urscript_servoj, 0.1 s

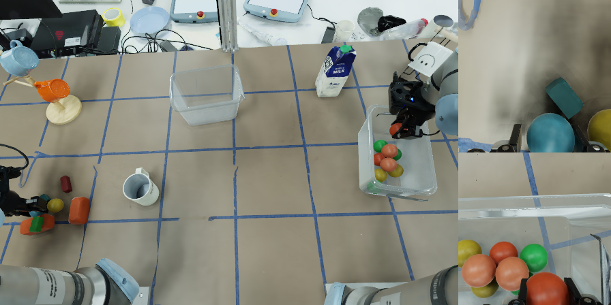R joints 63 -77 108 -123 -90 -105, 538 -494 116, 0 -1 -100, 98 -21 0, 39. L joints -35 -100 -131 -38 89 45, 344 638 19, -1 0 -100, 18 -98 0, 52. Camera 176 -21 795, 41 4 -91, -2 -100 -5
servoj([1.1078, -1.3375, 1.8811, -2.1385, -1.5758, -1.8252]) # right
rq_move(140) # right
servoj([-0.6067, -1.7435, -2.2951, -0.6701, 1.5604, 0.7825]) # left
rq_move(103) # left

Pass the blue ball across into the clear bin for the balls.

rq_move(49) # right
servoj([-0.6076, -1.7440, -2.2951, -0.6694, 1.5604, 0.7828]) # left
rq_move(220) # left
